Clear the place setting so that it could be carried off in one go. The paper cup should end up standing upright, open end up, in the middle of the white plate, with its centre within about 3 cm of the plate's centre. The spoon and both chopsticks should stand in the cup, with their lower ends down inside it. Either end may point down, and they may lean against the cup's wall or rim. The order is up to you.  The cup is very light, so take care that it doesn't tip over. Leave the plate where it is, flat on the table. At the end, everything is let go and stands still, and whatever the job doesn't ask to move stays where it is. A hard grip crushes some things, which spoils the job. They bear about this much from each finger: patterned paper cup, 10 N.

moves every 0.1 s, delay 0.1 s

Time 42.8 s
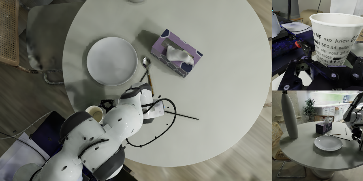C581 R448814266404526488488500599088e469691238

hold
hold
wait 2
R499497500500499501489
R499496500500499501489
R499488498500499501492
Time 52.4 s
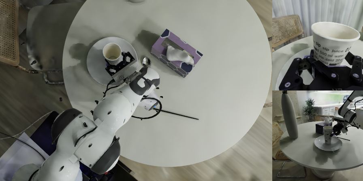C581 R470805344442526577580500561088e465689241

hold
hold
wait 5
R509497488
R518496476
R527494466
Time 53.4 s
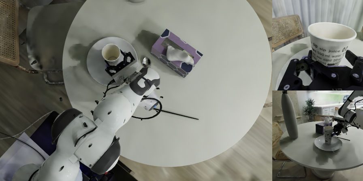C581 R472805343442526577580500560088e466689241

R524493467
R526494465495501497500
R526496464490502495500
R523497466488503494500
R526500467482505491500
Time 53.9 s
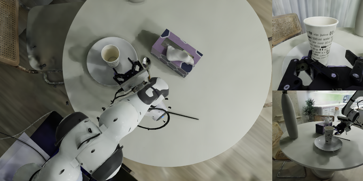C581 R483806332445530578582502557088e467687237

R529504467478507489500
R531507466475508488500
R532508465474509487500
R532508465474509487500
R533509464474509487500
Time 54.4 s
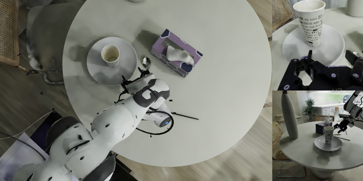C581 R495810322457553573588506547088e462680234

R534509464474509487500
R535509465474510487500
R535509465474510487500
R535508466475510487500
R534507469476509488500
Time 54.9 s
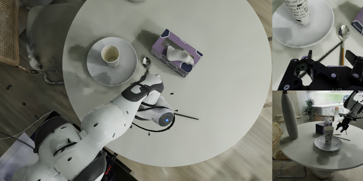C581 R509815308476581554595507532088e456676234

R531506472479508489500
R527504477483507490500
R519502484488504492500
R516502487490503493500
R515503488491503493500
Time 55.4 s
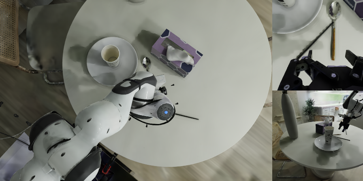C581 R517817300486591538597505522088e453676236

R515503489491503493500
R514504490491502494500
R513504492492501494500
R513504493493501494500
R513503494493501494500
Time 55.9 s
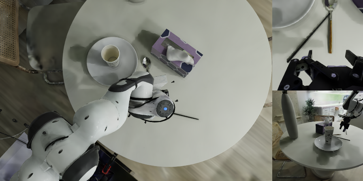C581 R521818296491595531598504517088e452676238

R514503494493501494500
R512502497495500495500
R510501500496500496500
R508500501498499496500
R508500502498499496500
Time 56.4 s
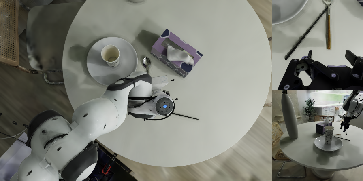C581 R522819294493596527599503515088e451677239

R508500503498498496500
R508500503498498496500
R506500503499499497500
R504500503
R503500501
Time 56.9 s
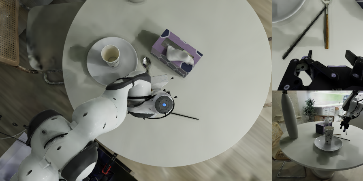C581 R524819295495597525599500516088e451677239

hold
hold
hold
hold
R499502501500500500460
R499505503500500500460
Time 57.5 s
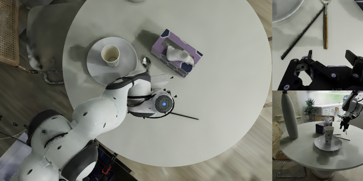C581 R524819295496597525599500516085e451678240

R499508504500500500460
R499509506500500500461
R499508506500500500472
R499508507501500500482
R499508507501500500492
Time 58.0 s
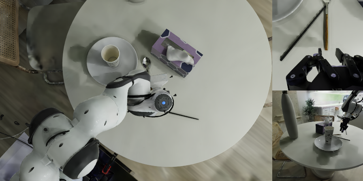C581 R524821296496597524599500517040e451679241

R499509508
R499509508
R499508507
R499508507
R499508508
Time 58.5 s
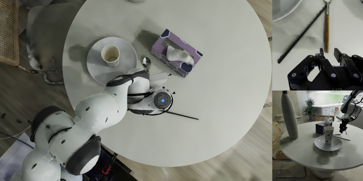C581 R524824297496597523598500518036e452681243

R499509509502502501500
R499509509502502501500
R499508508503502501500
R500508508503501501500
R499508508503501501500
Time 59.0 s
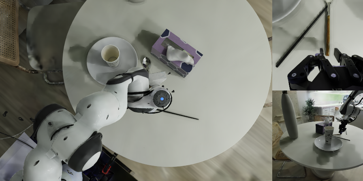C581 R523827299496597523598500517036e453683245

R500508508
R500509508
R500508507
R500507506
R500507505
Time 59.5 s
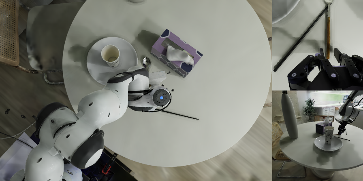C581 R523830301496597523599500517036e454685246

R500506504
R500506503
R500507503
R500508503
R499511502
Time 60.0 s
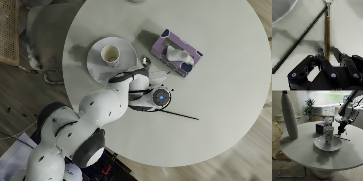C581 R523831301496597523599500516036e454686247

R499514502
R499517501
R500500500500500500500
hold
hold
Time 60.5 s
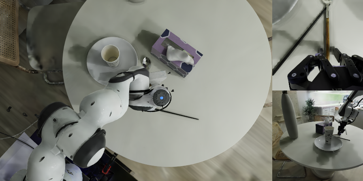C581 R524831302497597524599500516036e455686246

hold
R499500500500500500464
R499500500500500500464
R499500500500500500467
R499500499500500501477
R499501499500500501488
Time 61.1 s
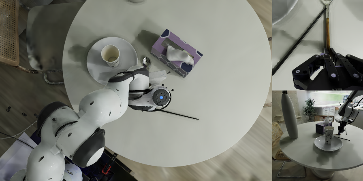C581 R524831302497597524599499516010e454686247

R499501499500500501490
R499483499499500500490
R499466499499499499490
R499445501494495496490
R495427503491492494490
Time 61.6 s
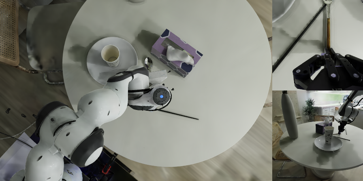C581 R526827302500598521598497517010e451684246

R491417504487489492490
R487414503485488491490
R485439499489491494490
R486464495494495498490
R490486491498498501490
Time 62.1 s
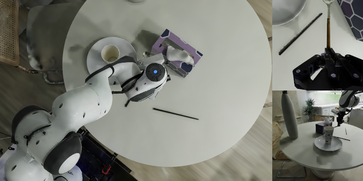C581 R526801306510599506595489530010e440675243

R494497488
R495498490
R495496494
R495495497
R495494498
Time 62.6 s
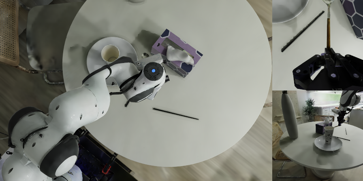C581 R525801303509599504595490531010e438674242

R496495499
R497496500
hold
hold
R500502501
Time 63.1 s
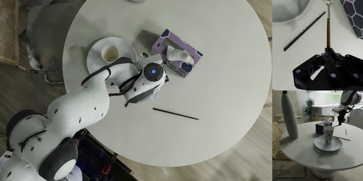C581 R524799303508600505595491531010e438672240

R501503501
R501502501
R502502500
R502501500
R502501500
R502501501
R502501501
R502501501
R502501501
R502501501
R502501501
R502501501
R500480504494496495490
R499458508489492491490
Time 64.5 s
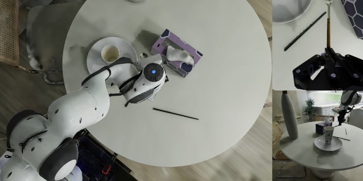C581 R524800303509600504594490533010e437672239

R493439513485490488490
R486427517484490487490
R480425518483490487490
R478427516483490487490
R477431516483490486490
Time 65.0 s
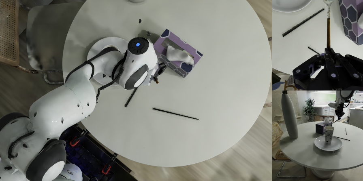C581 R523780308524596487585485550010e431669238

R476434516483490486490
R472437518483490486490
R469439519483490485490
R465442521483489485490
R463444522482489485490
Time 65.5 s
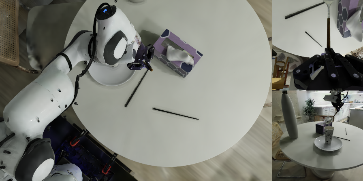C581 R513754317545584470571486569010e422668237

R459447523482489484490
R458451525482488484490
R455455528481487484490
R453458529481487484490
R454473528482487485490
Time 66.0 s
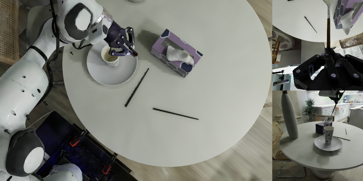C581 R499738324563569463558491581010e415669239

R455487527482488486490
R467496520486492489490
R479514513491495493490
R490527508495498496490
R495530504497499498490
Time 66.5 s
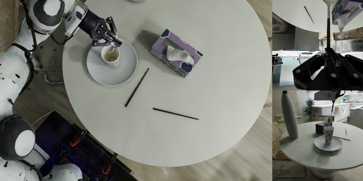C581 R485737332575553460547499588010e406676246

R496537504
R495544505
R494544505
R493548505503500501490
R492551505504500501490
